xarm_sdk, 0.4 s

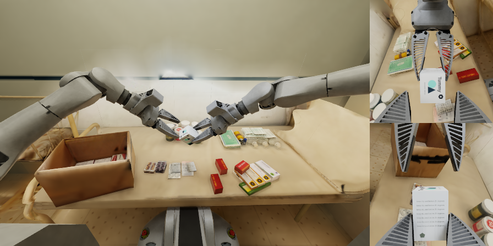R 312 -24 254, 27 70 -66, 93 0 37, 58. L 294 58 303, 27 -71 -65, -93 0 -37, 78. Base. Camera -243 23 604, 89 0 -45, 0 -100 0
right.set_servo_cartesian([312.1, -24.2, 254.4, 150.4, -40.7, 110.3])
right.set_gripper_position(409)
left.set_servo_cartesian([293.5, 57.6, 302.7, -150.2, -41.2, -110.5])
left.set_gripper_position(551)
base.move(0.0, 0.0, 0.0)

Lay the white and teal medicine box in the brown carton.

right.set_servo_cartesian([312.3, -23.3, 255.5, 150.5, -41.1, 110.3])
right.set_gripper_position(381)
left.set_servo_cartesian([294.1, 48.7, 295.6, -150.2, -41.2, -110.8])
left.set_gripper_position(547)
base.move(-0.1, -0.1, 0.0)
